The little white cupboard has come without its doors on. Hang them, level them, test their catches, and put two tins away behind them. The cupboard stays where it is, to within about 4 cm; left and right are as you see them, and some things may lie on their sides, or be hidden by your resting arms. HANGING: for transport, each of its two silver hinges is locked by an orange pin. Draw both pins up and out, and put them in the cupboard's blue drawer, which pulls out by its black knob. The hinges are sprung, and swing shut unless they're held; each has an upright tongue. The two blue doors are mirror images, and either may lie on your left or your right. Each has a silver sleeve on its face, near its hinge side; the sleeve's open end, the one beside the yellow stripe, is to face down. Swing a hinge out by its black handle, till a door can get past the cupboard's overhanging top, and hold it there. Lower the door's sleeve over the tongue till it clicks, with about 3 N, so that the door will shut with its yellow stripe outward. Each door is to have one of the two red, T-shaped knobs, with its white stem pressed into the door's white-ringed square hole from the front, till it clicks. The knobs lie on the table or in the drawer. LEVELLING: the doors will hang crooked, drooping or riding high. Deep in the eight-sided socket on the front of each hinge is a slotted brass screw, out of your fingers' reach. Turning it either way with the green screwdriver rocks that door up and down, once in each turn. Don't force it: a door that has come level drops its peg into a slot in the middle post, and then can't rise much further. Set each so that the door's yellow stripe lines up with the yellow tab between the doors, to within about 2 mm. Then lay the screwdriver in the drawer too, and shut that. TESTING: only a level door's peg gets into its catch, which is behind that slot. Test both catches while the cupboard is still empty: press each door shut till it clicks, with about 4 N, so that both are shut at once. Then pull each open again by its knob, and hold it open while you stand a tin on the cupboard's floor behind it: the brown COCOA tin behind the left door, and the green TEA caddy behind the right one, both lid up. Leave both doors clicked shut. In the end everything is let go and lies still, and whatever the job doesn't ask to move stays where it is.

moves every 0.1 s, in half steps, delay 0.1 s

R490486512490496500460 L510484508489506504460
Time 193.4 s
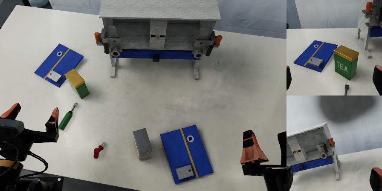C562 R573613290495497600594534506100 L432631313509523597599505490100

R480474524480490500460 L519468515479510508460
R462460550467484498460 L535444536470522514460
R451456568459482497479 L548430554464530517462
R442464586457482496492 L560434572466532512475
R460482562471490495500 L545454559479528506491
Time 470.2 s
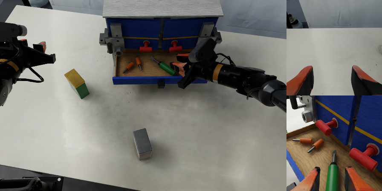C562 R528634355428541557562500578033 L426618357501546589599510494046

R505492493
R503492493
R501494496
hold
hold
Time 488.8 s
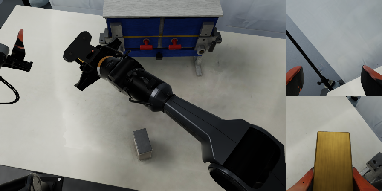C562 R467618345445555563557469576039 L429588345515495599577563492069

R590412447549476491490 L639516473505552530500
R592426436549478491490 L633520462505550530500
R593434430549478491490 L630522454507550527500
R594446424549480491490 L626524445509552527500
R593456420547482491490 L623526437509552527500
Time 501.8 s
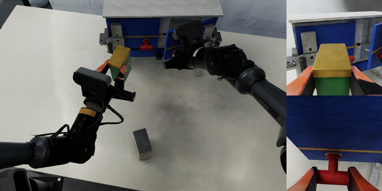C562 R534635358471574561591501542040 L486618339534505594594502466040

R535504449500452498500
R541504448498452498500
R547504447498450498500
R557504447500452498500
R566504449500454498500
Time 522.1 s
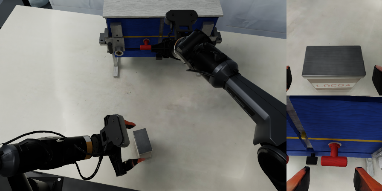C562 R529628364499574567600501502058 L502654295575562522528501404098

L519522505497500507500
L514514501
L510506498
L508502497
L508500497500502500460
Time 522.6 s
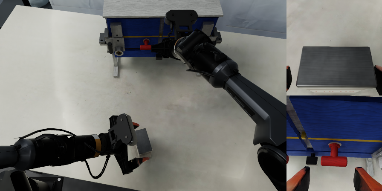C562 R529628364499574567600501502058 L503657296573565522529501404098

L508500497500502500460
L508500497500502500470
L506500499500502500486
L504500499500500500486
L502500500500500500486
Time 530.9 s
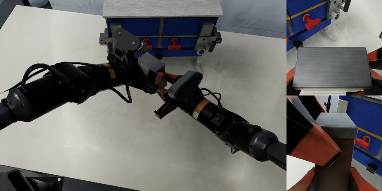C562 R514626332435526571572492569038 L510618335565557550568486428073

L500500498500500500511
L493500505
L493500505
L493500505
L493500505
L495500505
L495502505
L495502505
L482490491
L470478479
R524500508501508506490 L463476476489496508485
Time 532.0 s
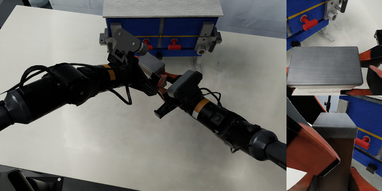C562 R514626332435526571572492569038 L509615333566556550567486428084

R548502518502516510490 L462482479480490514485
R580504528502528512490 L486518525468470524493
R604506538503536514490 L510548567461452531500
R614508536504538513490 L517568603468432534500
R615506530506538513490 L509574614478422535500
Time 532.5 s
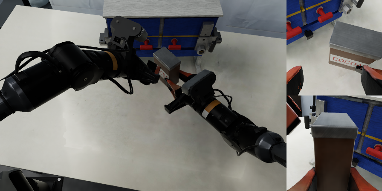C562 R528626337446520582583497555038 L507617340545573551584485448070

R608504521508536511490 L498562614495416527500
R603502516508534509490 L492546611508414523500
R583502509507528507490 L491542593513432514500
R566504506505522503490 L490542577512452510500
R545504502502514502490 L490544559507474507500
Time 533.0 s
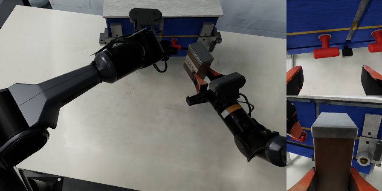C562 R547626340464513592593502536038 L508628362504576565600498496070

R533504502502510500490 L494542548505488503500
R520504500502506500490 L494534536503494504500
R512504500 L495524529
R508504499 L497514519
R508504499 L498508513
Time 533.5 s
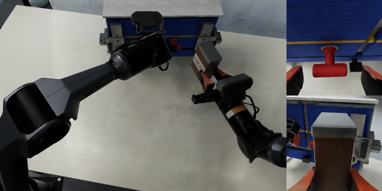C562 R550626341467512594595502532038 L508634367500575566600500500070

R508504499 L498504511
R506504497 L497504509
L497504509
L497504509
L497504507
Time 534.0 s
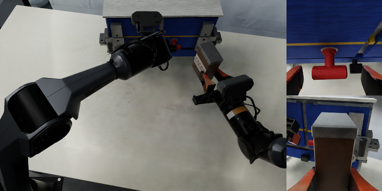C562 R551627340468512594595502532038 L508634368500575566600500500070

L499502504
hold
hold
hold
hold
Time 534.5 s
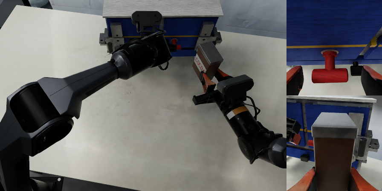C562 R551627340468512594595502532038 L507634369499575567600500501070

L498502500
L494502503498498500500
L494502503
L496502501
L498502498498498500495
L499502496498500500495
L499504496498500500492
L497504496498500500492
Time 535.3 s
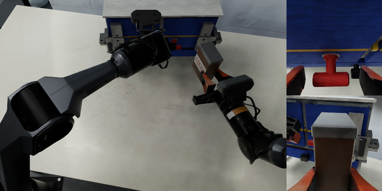C562 R551627340468512594595502532038 L507634369499574567600500501063

L497502496498500500492
L497502496498500500492
L497504496498500500492
L497502496498500500492
L497502496498500500492
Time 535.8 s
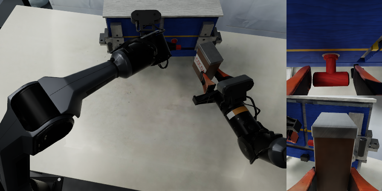C562 R551627340468512594595502532038 L507634369499575567600500502048

L498502498500500500492
L498500498500500500492
L500498500500500500492
L502496500500500500492
L500496500502500500495
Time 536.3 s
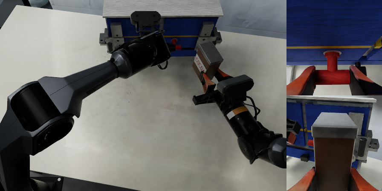C562 R551627340468512594595502532038 L507635369499575566600500502039

L500496500502500500495
L500498488500510500506
L500498476500522500500
L495500462502536502500
L491500453502544502500
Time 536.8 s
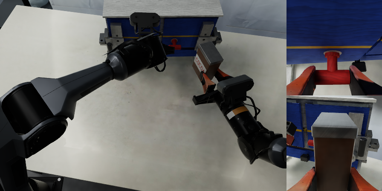C562 R551627340468512594595502532038 L506635365505575566600501491039

L487500453502548500500
L486500454502548500500
L482500455502548500500
L478500455502548500500
L474502458502550500500
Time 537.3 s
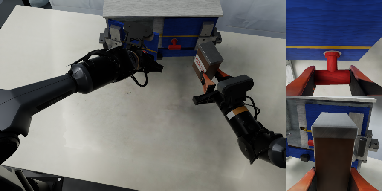C562 R551627340468512594595502532038 L502635355527575560591501458039

L470500461502550500500
L467500465502548500500
L466502468502546500500
L464502470502546500500
L464502472502546500500
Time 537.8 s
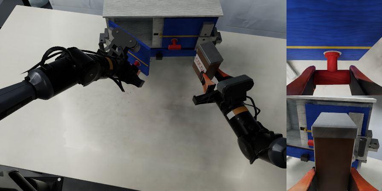C562 R551627340468512594595502532038 L495635346546576546570501429039

L460502473502548500500
L457502473500548500500
L455502476500550500500
L454502480502550500500
L471502487502534498500
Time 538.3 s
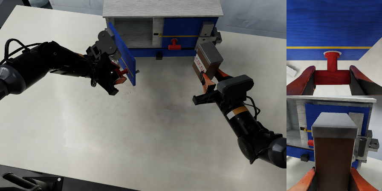C562 R551627340468512594595502532038 L485635341559576528541501409039

L474502492500530498500
L477500496498528498500
L475500496498528498500
L483500497500520498500
L488502500500516498500
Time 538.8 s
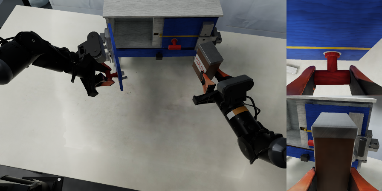C562 R551627340468512594595502532038 L478635340563576517523502403039

L490502500498516498500
L488500500497516496500
L488502500497516496500
L488502500498516498500
L488502500496516499500
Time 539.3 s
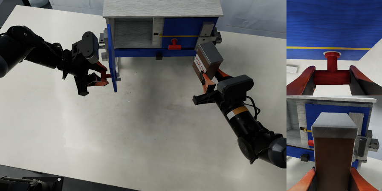C562 R551627340468512594595502532038 L475635340565576510512503401039

L494502499495512497500
L498502500498506498500
hold
hold
hold
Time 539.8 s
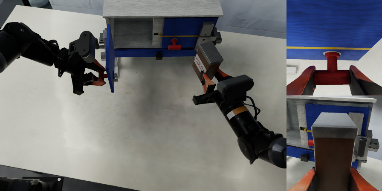C562 R551627340468512594595502532038 L474635340565575507508502400039

R475502507500496500490
R450506513498492500490
R417506523498486498490
R396506529500482498490
R388508535498484498490
R391510536498488498490
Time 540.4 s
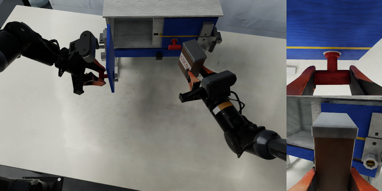C562 R536628345461513591592502540038 L474635340565575506507501400039

R398508541498496498490
R405506546498502498490
R409504549498508498490
R412504551498510498490
R418504552500510500490
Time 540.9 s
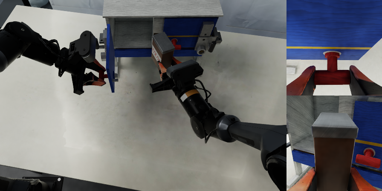C562 R517630355462514592592502538038 L474635340565575506507501400039

R422502553500510500490
R439500554500508500490
R451498556498508498490
R463496555498508498490
R468496557498506498490
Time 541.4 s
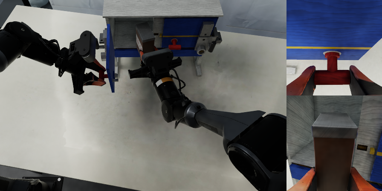C562 R506632367470514594595502530038 L474635340566575506507501400039

R468496557500506500490
R465494555500506500490
R465494555500506500490
R465492555500504500490
R467498545500502498490
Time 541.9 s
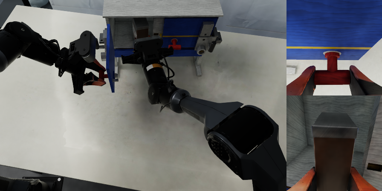C562 R502633379477514596597502523038 L474635340566575506507501400039

R471502532
R477506518
R483504507
R488500502498496500514
R488500500498498500511
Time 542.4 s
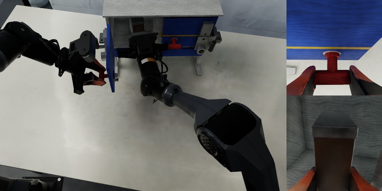C562 R499634384478513597598501522041 L474635340566575506508501400039

R490500500498498500507
R489504498
R487506496
R487506496
R491506485
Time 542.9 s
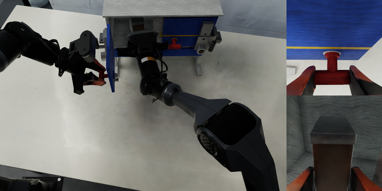C562 R499633384479512597598502521048 L474635340566575506508501400039

R497506472
R506504454
R510490441500496500500
R520478429502490502500
R526474420505486503500
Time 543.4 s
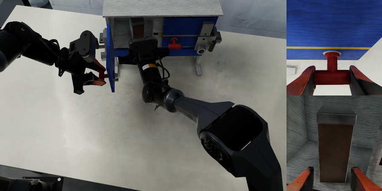C562 R501635375477516596597500524048 L474635340566575506508501400039

R533476411505482503500
R540478409505480503500
R565478413503480504500
R591478420503482504500
R611480427503484506500
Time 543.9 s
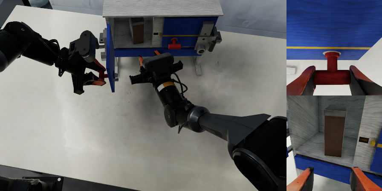C562 R511633357464517592593500536048 L474635340566575506508501400039

R617480430503486506500
R620480435503494506500
R621480441503502504500
R617480452503508504500
R611482460503512504500
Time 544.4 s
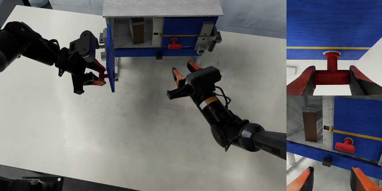C562 R538629345463516591593501538048 L474635340566575506508501400039

R588486470503512504500
R569488475501510504500
R545490482500508502500
R532492484
R516498489
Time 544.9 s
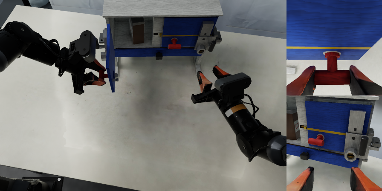C562 R551627341469514594595501531048 L474635340566575506508501400039

R510500490
R505500493
R505500493
R503500493
R503500493
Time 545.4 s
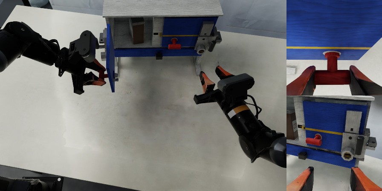C562 R552627341469514594595501531048 L474635340566575506508501400039

R503500493
R501500496
R502498498
hold
hold
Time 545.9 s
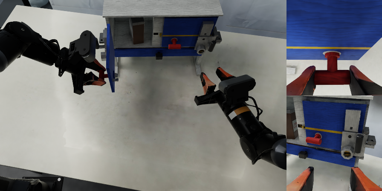C562 R553627340469515594595502531048 L474635340566575506508501400039

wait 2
L518500501500484498500
L537502503499470496500
L550502507499456496500
L554500508499452496500
L551500513500450498500
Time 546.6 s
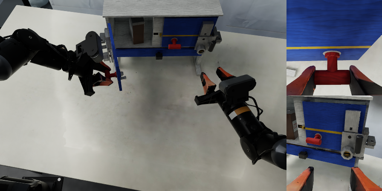C562 R553627340469514594595502531048 L481635341564574518527501404039

L550500515500450498500
L546498520500450498500
L545498522500450498500
L543500523500452500500
L541498525500454500500
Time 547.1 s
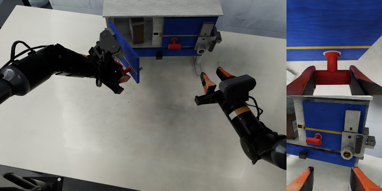C562 R553627340469514594595502531048 L491635344555574539559499419039

L540498527500458500500
L538498530502460500500
L539498534502458500500
L537498538502454500500
L534498543502452500500
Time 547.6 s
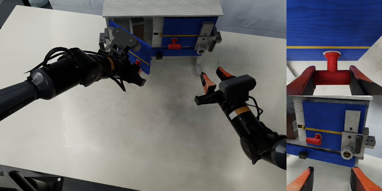C562 R553627340469514594595502531048 L499635350540575553581500441039

L531498545502452500500
L527498548502452500500
L525498548502452500500
L521498547502454500500
L516498544502458500500
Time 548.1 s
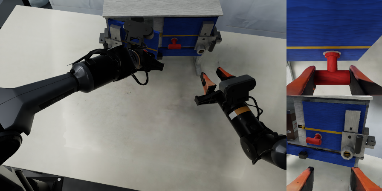C562 R553627340469514594595502531048 L505635360519575564596500472039

L510498535502468500500
L507498529502474500500
L505498526500478500500
L504498522500480500500
L503498516502486502500
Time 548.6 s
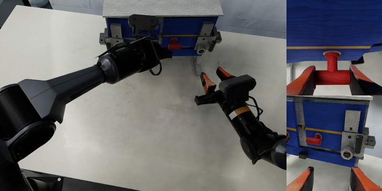C562 R553627340469514594595502531048 L506635366506575566600499491039

L503498514502486502500
L503498516502486502500
L505498517502486500500
L505498517502486500500
L503498516502490500500
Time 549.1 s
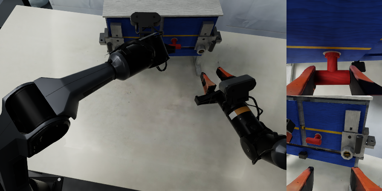C562 R553627340469514594595502531048 L507635368499575566600501501039

L504498511504494499500
L503498508
L503498506
L501498506
L501498506
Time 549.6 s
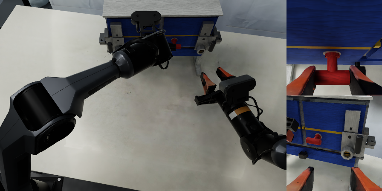C562 R553627340469514594595502531048 L507635369497575566600500504039

L501498506
L501498504
hold
hold
L500498502500502500519
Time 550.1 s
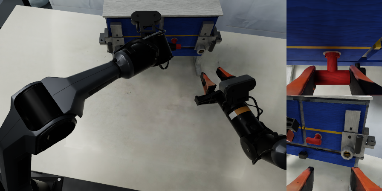C562 R553627340469514594595502531048 L507635369497574567600500504039

L502498502500502500519
L502498502500502500510
L504494499
L502492500
L502494500
